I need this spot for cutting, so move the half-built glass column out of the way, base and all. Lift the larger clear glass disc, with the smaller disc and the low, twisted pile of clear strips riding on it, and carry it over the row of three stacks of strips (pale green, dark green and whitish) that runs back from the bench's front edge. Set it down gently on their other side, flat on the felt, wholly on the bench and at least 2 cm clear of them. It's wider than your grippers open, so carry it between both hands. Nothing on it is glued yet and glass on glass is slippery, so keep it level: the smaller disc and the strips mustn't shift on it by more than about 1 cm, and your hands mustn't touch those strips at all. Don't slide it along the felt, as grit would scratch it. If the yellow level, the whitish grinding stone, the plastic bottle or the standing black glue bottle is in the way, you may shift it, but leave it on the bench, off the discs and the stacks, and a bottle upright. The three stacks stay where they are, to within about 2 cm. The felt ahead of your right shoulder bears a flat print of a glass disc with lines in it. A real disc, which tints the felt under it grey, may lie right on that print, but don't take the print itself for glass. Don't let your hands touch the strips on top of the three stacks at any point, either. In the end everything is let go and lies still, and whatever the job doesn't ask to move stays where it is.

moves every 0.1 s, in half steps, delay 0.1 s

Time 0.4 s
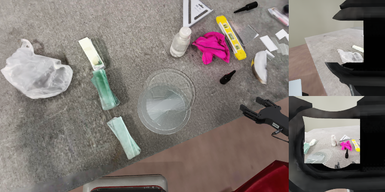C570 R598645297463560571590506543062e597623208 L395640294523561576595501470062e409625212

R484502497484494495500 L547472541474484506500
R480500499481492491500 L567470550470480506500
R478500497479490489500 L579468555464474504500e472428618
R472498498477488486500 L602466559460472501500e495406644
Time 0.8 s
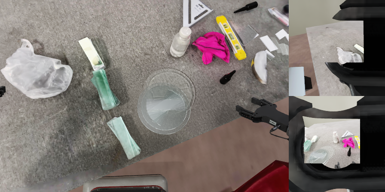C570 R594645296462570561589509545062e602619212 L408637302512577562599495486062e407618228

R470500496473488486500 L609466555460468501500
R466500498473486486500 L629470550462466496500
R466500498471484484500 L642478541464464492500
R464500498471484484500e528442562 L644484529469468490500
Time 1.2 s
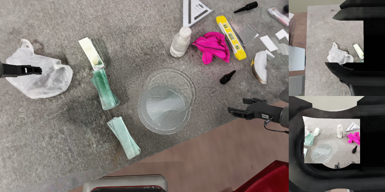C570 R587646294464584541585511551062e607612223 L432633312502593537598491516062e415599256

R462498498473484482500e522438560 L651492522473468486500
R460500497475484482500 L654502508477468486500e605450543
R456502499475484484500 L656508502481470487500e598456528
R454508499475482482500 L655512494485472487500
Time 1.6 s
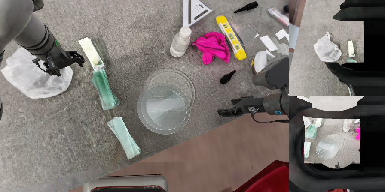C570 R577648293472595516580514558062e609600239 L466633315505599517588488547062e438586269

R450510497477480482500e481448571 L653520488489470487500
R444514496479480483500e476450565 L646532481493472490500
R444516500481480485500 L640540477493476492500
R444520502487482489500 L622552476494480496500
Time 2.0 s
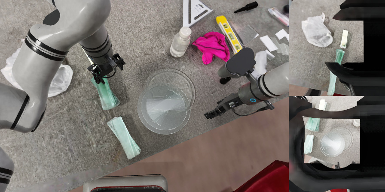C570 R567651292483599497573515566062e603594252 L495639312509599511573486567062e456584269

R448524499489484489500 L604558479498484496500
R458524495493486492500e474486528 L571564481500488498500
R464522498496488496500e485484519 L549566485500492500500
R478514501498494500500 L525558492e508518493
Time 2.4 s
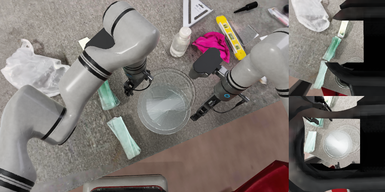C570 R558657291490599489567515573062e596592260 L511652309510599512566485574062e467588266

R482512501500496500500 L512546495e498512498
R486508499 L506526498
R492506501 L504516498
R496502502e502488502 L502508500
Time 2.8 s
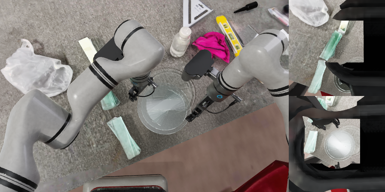C570 R556658291490599489566515574062e595592261 L512658308510599512565485574062e467590265

Re504486502 L500504500
R500498504
hold
hold
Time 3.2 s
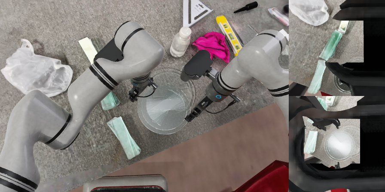C570 R555658291490599489566515574062e595591261 L512658308510599511565485574062e467591265

hold
R500514498 L500516498
R500530496 L500530496
R500542494 L500540496
R500542496 L500540498
R500526498 L498526498
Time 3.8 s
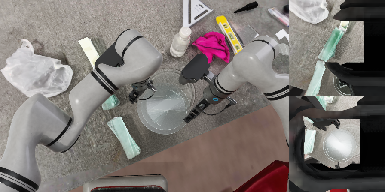C570 R555664291490599490566514574062e595593260 L512664308510599512565485574062e467594264

R500522498 L500522498
R500524498 L500522500e492498503
R500520496 L498518498e490496505
R500516498 L500510502
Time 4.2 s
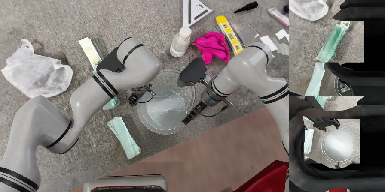C570 R555669291490599489566515574062e595596259 L512669307510599511566485574062e466595264

R500516498 L500512502
R500512498 L500510498
R500510498 L500508498
R500510498 L500508500
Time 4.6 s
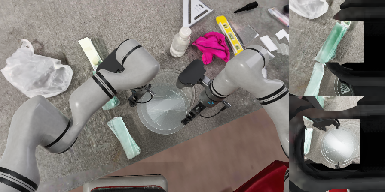C570 R555671291490599489566515574062e595597259 L512671308510599511565485574062e465596264

R500510498 L502508500
R498508498 L502506500e496488506
R498508498 L502504500e495486508
R498508498 L506502500
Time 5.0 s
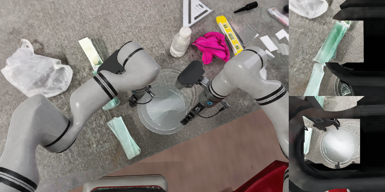C570 R555672291490599489566515574062e594597258 L512672308509599512566485574062e465595264

R498506498 L504504500
R498506498 L504504500
R500506498 L504506500
R500506498 L504508500
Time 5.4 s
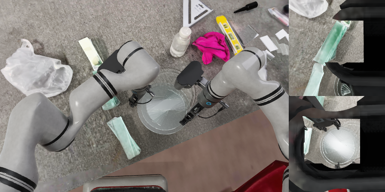C570 R555672291490599489566515574062e594598258 L512672308509599511566485574062e465594265

R500506498 L504506500
R502506498 L504506500
R502506498 L504506500
R500506498 L504506500
R500506498 L504506500
R502506498 L504506500
R502506498 L504506500
R500506498 L504506500
R500506498 L504506500
R502506498 L504506500
R502506498 L504506500
R500506498 L504506500
R500506498 L504506500
R500502498 L504502500
R500498498 L504500500
R498500498 L506500498
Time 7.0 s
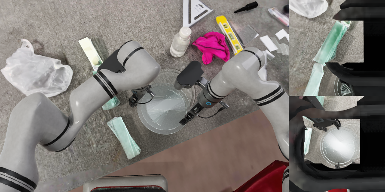C570 R555673291490599489566515574062e594598259 L512672308509599511566485574063e465594264

R496500498 L508500499
R494500498 L510500499
R492500497 L510500499
R492500499 L512500499
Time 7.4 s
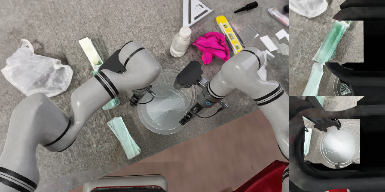C570 R554672291490599489566515574062e594598259 L513672308509599512565485574063e466594264

R490500499 L512500497e504484504
R486500499 L514500497e504484504
R484500499 L516500497
R482500499 L520500495
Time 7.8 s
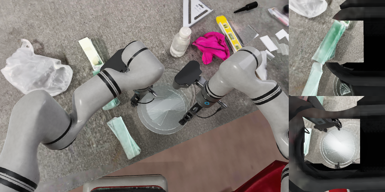C570 R554672291491599489567514573062e593598259 L514673308508599512565486574063e467591265

R478500499 L522500495
R480500499 L522500495
R480500499500496504500 L522500495
R480500499500496506500 L522498495498500494500
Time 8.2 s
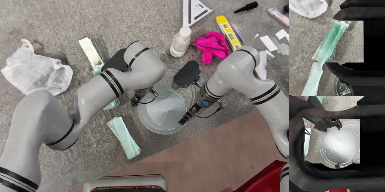C570 R554672291493599489567513573063e592598260 L514673308507599512565487574063e468591265

R480500499500496506500 L522498495498500494500
R480500501 L522498495500502494500
R478500501 L522498495500502494500
R478500499 L520500495500500494500
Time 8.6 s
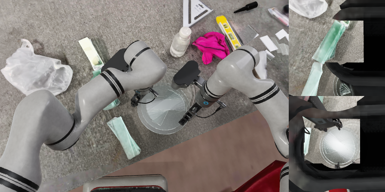C570 R554673291493599489566513574063e592598260 L514673308507599512566487574063e468590265

R480500499 L520500495498500494500
R480498499 L522498495498502494500
R478498499 L522498495500500494500
R478500499 L522498495500500494500
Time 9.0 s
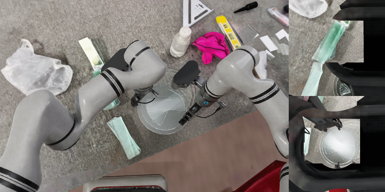C570 R554673291493599489566513574063e592598260 L513673308507599511565487575063e468590265

R480500499 L522500495498502494500
R480498499 L522500495498502494500
R478498499 L522498495500502494500
R478500499 L522498495500502494500
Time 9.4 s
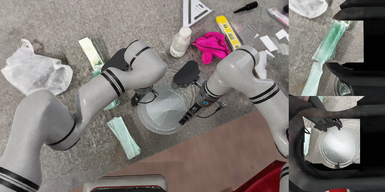C570 R554673291493599489566513574063e592598260 L514673308507599511565487575063e469590265

R480500499 L520498495500500494500
R480498499 L520498495500500494500
R478498501 L522498495498502494500
R476496500 L524496496498502494500
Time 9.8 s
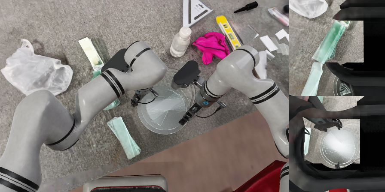C570 R554673291493599489566513574063e592598260 L514673308507599512565487575063e468591265

R474494500 L526494496500500494500
R472492500500498506500 L528492496501500492500
R472488500502498506500 L528486494501502492500
R470484500501498508500 L528482494501502492500
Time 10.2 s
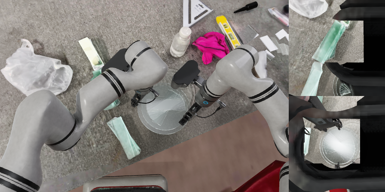C570 R554672290494599488567513573063e592597261 L514672308506599511565487575063e469590265

R472472502501496508500 L528470498501502492500
R472460504501498508500 L528460498501502492500e501472508
R470442504501498508500 L526440496501502492500e495464512
R466430502501496508500 L524426494499502492500
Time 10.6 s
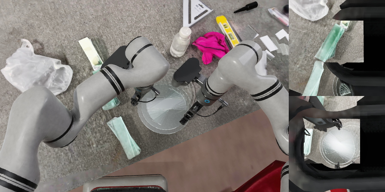C570 R554666290494599487568513573063e591594262 L513666307506599511565487575063e467587266

R456424499503496508500 L512422493501502492500
R448424495503496508500 L505422488501502492500
R435438488501494510500 L489438483499502492500
R423452485501494510500 L479450481499502490500
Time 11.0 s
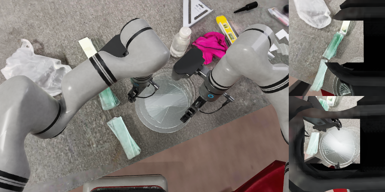C570 R550654289494599488568513572063e590589265 L510654306505599512565488575063e462582268

R407472478501494508500e471474522 L464472474499500490500
R395488475501494510500e462478524 L452486471501500492500
R386492473503494512500 L440494466499502492500
R378494470503494510500 L434496466499502492500
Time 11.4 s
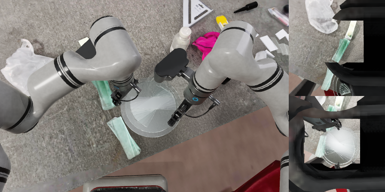C570 R537650284495599488568512572063e583585269 L497650301506599512565487575063e449585270

R372494464501494510500 L428494465499500492500
R372494464501494510500 L428494467501500492500
R372494464501494510500 L428494467501500492500
R372494464501496512500 L428494467501500492500
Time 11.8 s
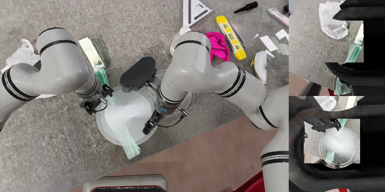C570 R516650277496599489568511573063e567585274 L476650293506599511565488575063e428591266

R370494464501496512500 L426494467501500492500
R370494464499496510500 L428494467501500492500e407490456
R372494462499496510500 L428496467500500494500e405482450
R374494460501496512500 L430494471503502492500
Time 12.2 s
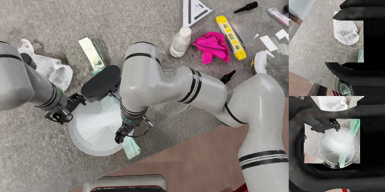C570 R499650271495599488568512573063e552584274 L459650286506599510565489575063e413592259

R382494462501496512500 L438494474503500492500
R388494465499496510500 L446494474503498492500
R402500468499496510500 L457500479503500492500e444486440
R410506470501496510500 L467508484501502492500e452486443
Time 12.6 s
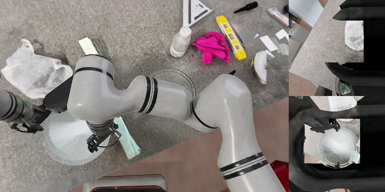C570 R481650264495599489567512574063e535582271 L440650279505599510565489575063e398591246

R425520477501498510500 L483522491503502492500
R435532482499498510500 L492532493503500492500
R449544487499498510500 L508544499503500490500
R459550489499498510500 L516552501503500490500
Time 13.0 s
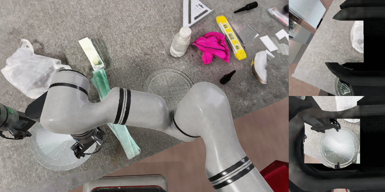C570 R473657262495599490566511574063e529583267 L432657277505599510565489575063e392593236

R466552492497500510500e504516498 L526554502503502490500
R470552494499500510500e506514500 L528554506503502490500
R470538494499500512500 L530542506503502490500
R470526494499500512500 L528528504503500492500
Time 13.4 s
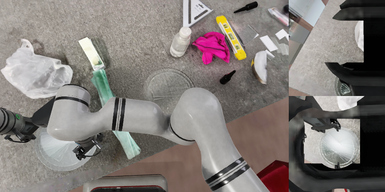C570 R473668261495599490566511574063e529587266 L432668276506599510565488575063e392598232

R470514494497498510500 L528516506501502492500
R470508494497498510500 L528510506501502492500
R470504494499500510500e498486504 L530504506503502492500
R470502494499500510500e500482504 L530502506503502492500
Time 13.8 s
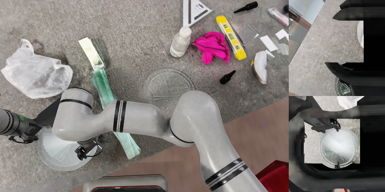C570 R473672261495599489566512574063e529588266 L432671276506599510565489575063e393600231

R472496496499500510500 L528502506503502492500
R474498496499500510500 L526502506503502490500
R480498495499500510500 L520500505503502490500
R486498495499500508500 L514500505503500492500
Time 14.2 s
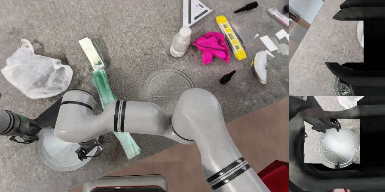C570 R473672261494599489566512574063e530587267 L432672277506599510566488574063e393601231

R490498495497500508500e511488509 L510498505502500494500
R496498494498500506500e513486511 L504498506
R494498496 L504498504
R494498496 L506498504
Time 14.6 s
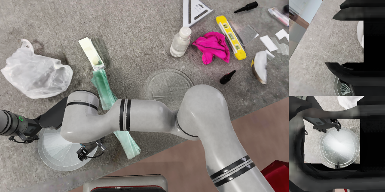C570 R473672261492599489565514574063e532585269 L432672277509599511565486574063e392601229

R494498498 L506498502
R494498498 L506498502
R494500498 L506498502
R494500498 L506498502
R494500498 L506500502
R494500498 L506500502
R496500498 L504500502
R496500498 L504500502
R496500498 L504500502
R496500498 L504500502
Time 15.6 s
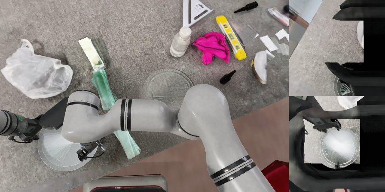C570 R473672261491599489566514574063e532585269 L432672277509599511565486574063e392600229

R496500498 L504500502
R500498498 L500498502
R506498498 L494498504
R510498499 L490498501
R512496501 L486498499
R514490503 L484490497
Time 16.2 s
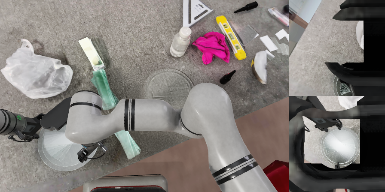C570 R473671260489599488565516574063e534585270 L432671278511599512565484574063e391600228

R514484505 L482482497
R516464505e507468508 L482466495
R516450503e507458510 L482452497
R522436507 L476438496
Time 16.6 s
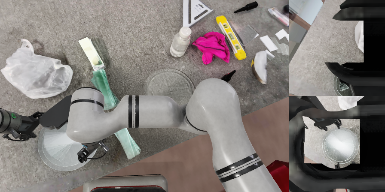C570 R474665259489599488565517574063e536580271 L431665278511599512565483574063e390596229

R526426506 L470428496
R528430506 L466430498
R530436506 L464438498
R528454506 L470456496e496474504
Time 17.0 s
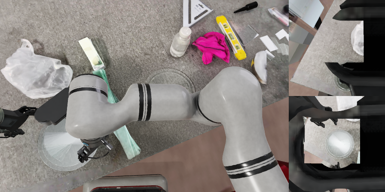C570 R477652259489599488565517574063e538573273 L428652278511599512565483574063e388589231

R522470505 L476472496
R516486503 L484488495
R510496503 L488496495
R508500503 L490500495
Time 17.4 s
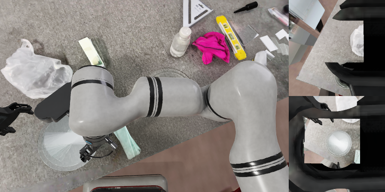C570 R479647259489599488565516574063e540570273 L425647278511599512565484574063e387586231

R508500505 L490500495
R508500505 L490500495
R510502503 L490500495
R506500502 L494500500
R504500502 L496500500
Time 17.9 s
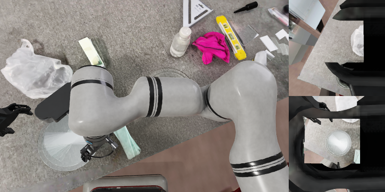C570 R480647259490599488565515574063e540570273 L425647278510599512565485574063e387585231

hold
hold
hold
hold
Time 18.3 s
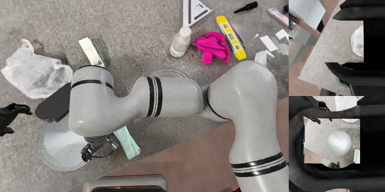C570 R480647260490599488565515574063e540570273 L424647278510599512565485574063e387585231

hold
hold
hold
hold
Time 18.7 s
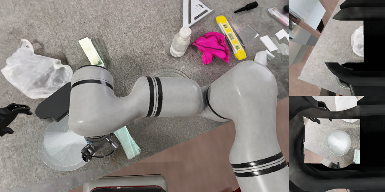C570 R481647260490599488565515574063e540570273 L424647278510599512565485574063e387585231

hold
hold
hold
hold
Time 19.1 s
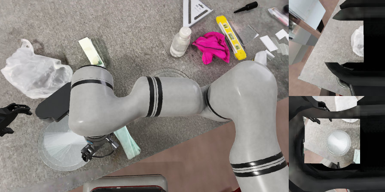C570 R481647260490599488565515574063e540570273 L424647278510599512565485574063e387585231

done
